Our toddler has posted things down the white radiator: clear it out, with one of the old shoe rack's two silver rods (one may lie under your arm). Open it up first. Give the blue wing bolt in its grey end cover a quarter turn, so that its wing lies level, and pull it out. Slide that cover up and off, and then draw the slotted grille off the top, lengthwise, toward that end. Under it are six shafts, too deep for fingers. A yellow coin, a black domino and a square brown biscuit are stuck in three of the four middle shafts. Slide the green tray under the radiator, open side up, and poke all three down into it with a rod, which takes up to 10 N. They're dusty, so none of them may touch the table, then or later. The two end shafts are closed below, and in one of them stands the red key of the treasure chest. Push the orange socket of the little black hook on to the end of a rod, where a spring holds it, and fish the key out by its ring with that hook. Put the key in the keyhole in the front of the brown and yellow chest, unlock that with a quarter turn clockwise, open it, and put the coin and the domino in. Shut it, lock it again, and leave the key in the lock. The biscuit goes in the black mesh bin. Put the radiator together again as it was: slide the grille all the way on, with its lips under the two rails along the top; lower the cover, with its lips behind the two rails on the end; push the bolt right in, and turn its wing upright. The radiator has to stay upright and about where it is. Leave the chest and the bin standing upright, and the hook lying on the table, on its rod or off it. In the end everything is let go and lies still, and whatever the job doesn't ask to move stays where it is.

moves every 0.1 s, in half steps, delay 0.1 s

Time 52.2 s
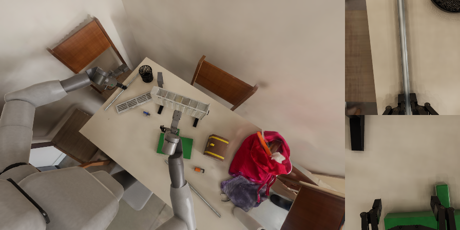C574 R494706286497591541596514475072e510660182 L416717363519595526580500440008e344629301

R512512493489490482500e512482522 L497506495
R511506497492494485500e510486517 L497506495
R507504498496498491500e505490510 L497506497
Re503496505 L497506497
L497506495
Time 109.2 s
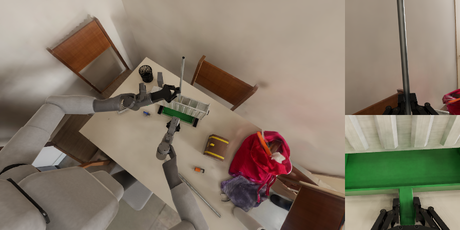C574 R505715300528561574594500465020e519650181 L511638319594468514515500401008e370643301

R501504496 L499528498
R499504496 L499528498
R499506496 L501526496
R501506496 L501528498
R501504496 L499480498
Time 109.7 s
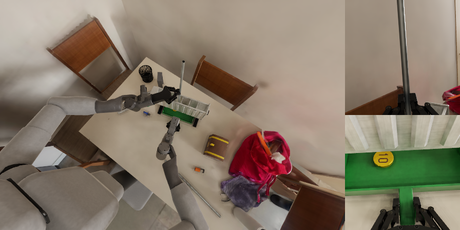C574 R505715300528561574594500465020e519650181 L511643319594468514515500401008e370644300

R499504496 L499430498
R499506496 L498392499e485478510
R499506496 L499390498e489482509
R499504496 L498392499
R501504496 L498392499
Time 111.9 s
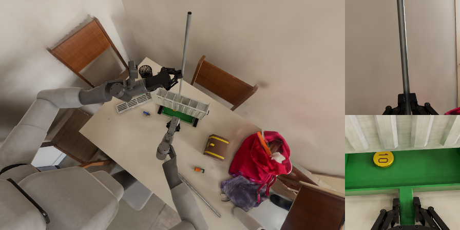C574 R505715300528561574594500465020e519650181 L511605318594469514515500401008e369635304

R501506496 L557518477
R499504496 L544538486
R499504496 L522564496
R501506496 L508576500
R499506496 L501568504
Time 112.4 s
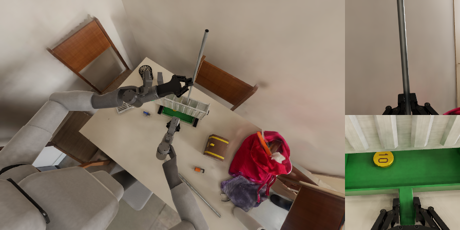C574 R505715300528561574594500465020e519650181 L521613314594468514514500401008e378638302

R499504496 L501566502e501536484
R499504496 L499572502e502540480
R501506496 L499566504
R499506496 L499554504
R499504496 L501550502
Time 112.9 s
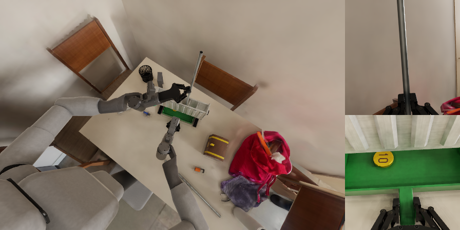C574 R505715300528561574594500465020e519650181 L521629314594468514515500401008e378646299

R501504496 L501542502
R501506496 L499530502
R499506496 L500518500
R499504496 L500520500
R499504496 L500518500
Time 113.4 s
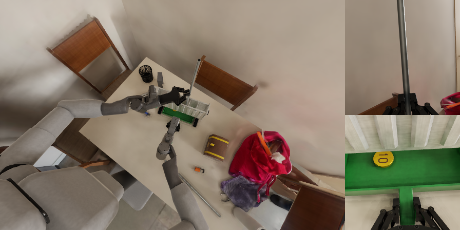C574 R505715300528561574594500465020e519650181 L521636314594469514515500401008e379648297

R501506496 L499518502
R501506496 L499516502
R499504496 L499516502
R499504496 L500520500
R499506496 L500524500
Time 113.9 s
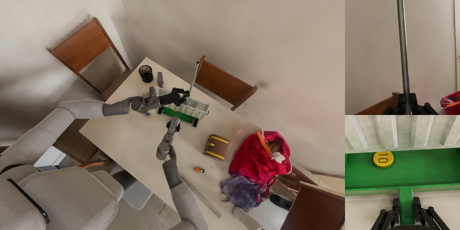C574 R505715300528561574594500465020e519650181 L521639314594468514515500401008e379650297

R499506496 L500524500
R501504496 L499520502
R501504496 L499524502
R499506496 L500526500
R499506496 L500478500
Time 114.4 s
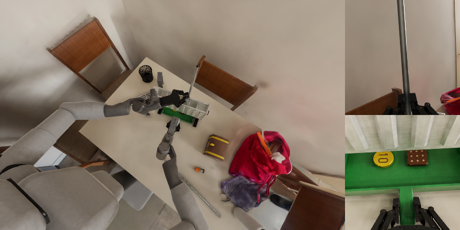C574 R505715300528561574594500465020e519650181 L521644314594469514515500401008e379651296

R501504496 L500426500
R501504496 L499388504e492478514
R499506496 L497386503e494480513
R499506496 L497390503
R499504496 L497388503
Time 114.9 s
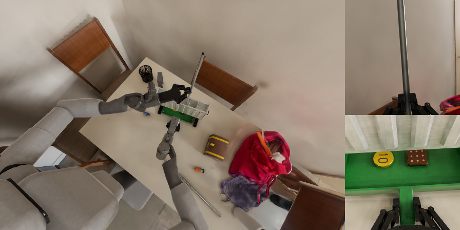C574 R505715300528561574594500465020e519650181 L522627314594470514515500401008e378647298

R501504496 L498388501
R501506496 L498388501
R499506496 L498430501
R499504496 L498470501e504500499
R499504496 Le501508496
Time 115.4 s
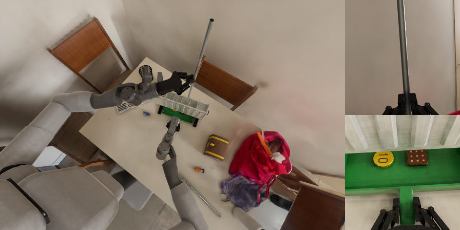C574 R505715300528561574594500465020e519650181 L522605314594469514515500401008e380640302

R501506496
R499506496
R499504496
R501504496
R499506496
R499506496
R499504496
R501504496
R499506496
R499506496
R501504496 L526500491
R501504496 L551500481
R499506496 L550524479
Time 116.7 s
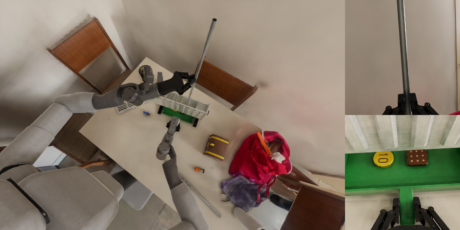C574 R505715300528561574594500465020e519650181 L525605313594469514515500401008e382641301

R499506496 L533552487
R499504496 L516576496
R501504496 L507582498
R501506496 L502566501
R499504496 L502566499e499532481
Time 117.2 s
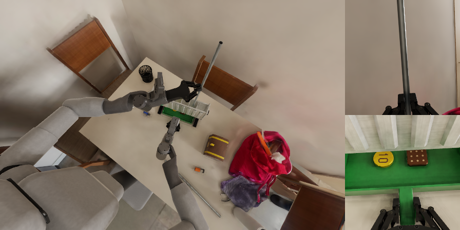C574 R505715300528561574594500465020e519650181 L530618311594468514515500401008e387645297

R499504496 L501570498e500536477
R499504496 L499566502
R499506496 L501550504
R501506496 L502542501
R501504496 L501536498
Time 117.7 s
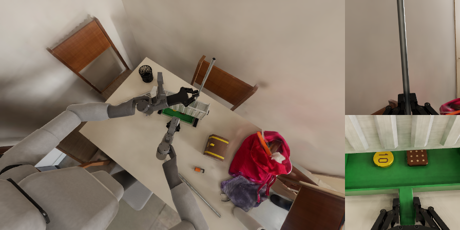C574 R505715300528561574594500465020e519650181 L530632311594468514515500401008e387651293

R499504496 L501528498
R499504496 L501518498
R501504496 L500518500
R501504496 L500518500
R499504496 L501518498
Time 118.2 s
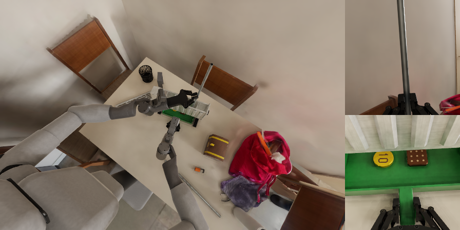C574 R505715300528561574594500465020e519650181 L530637311594469514515500401008e388653292

R499504496 L501518498
R501504496 L501516498
R501504496 L501522498
R499504496 L501526498
R499504496 L502532499
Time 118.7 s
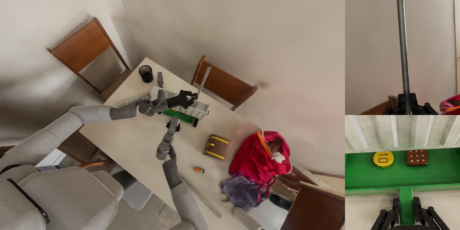C574 R505715300528561574594500465020e519650181 L530638311593467514515500401008e388654291

R501504496 L502536499
R501504496 L501538498
R499504496 L501528498
R499504496 L501476498
R501504496 L501428498
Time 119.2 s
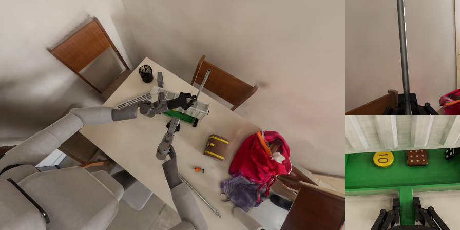C574 R505715300528561574594500465020e519650181 L531644311594469514515500401008e388655290

R501504496 L498388499
R499504498 L498388501e499480516
R499504498 L498390499e503480511
R501504496 L498390501
R501504496 L498388499
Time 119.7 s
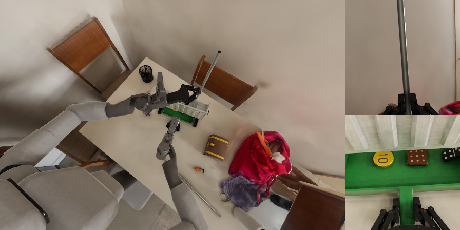C574 R505715300528561574594500465020e519650181 L531622311594470514515499401008e388650294

R499504498 L499388502
R499504498 L498430499
R501504496 L498470499
R501504496
R499504498
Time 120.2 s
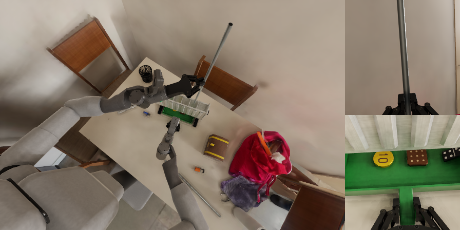C574 R505715300528561574594500465020e519650181 L531605311594469514515500401008e390644297

R499504498
R501504496
R501504496
R499504498
R499504498
R501504496
R501504496
R499504498
R499504498
R498502493
R495498488
R490498478
R485498473
R486498477
R488498478
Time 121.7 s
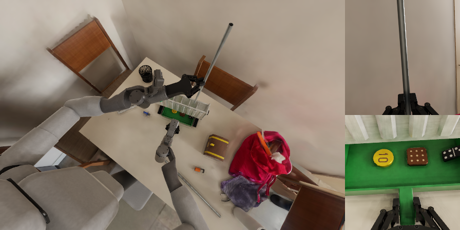C574 R503715296528561574593500464020e519650178 L531605311594469514515500401008e390644297

R486498475
R488498478
R485498479
R486498475
R488498478
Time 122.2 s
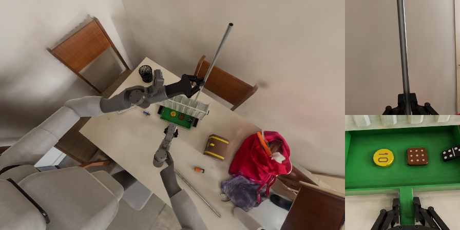C574 R501715290528561574593500464020e520649174 L531605311594469514515500401008e390644297

R488498478
R486498475
R485498479
R485498479
R486498475
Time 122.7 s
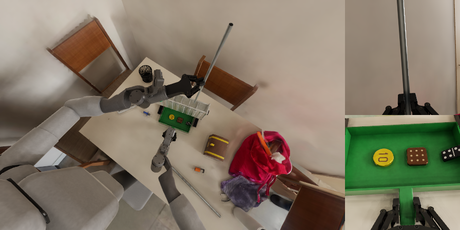C574 R499715285528561574593499464020e520649171 L531605311594469514515500401008e390644297

R488498478
R488498478
R484498475
R486500477
R487500480
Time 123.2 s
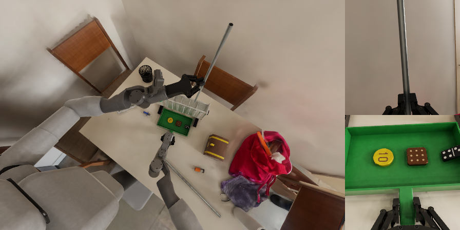C574 R496715279528561574593499464020e521648167 L531605311594469514515500401008e390644297

R489498480
R488498478
R490500485
R491498487
R490498485
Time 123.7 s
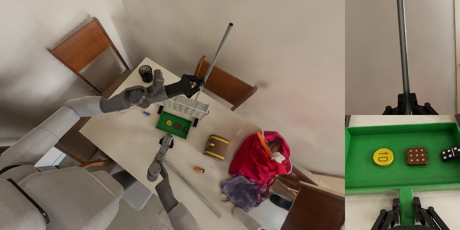C574 R494715275528561574593499464020e521648164 L531605311594469514515500401008e390644297

R490498485
R491498487
R493498490
R494498492
R494498492
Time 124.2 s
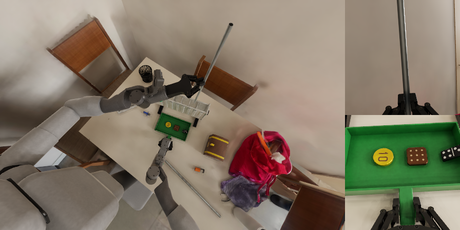C574 R493715272528561574593499464020e521648162 L531605311594469514515500401008e390644297

R494498492
R492498491
R492498491
R492500491
R494500492
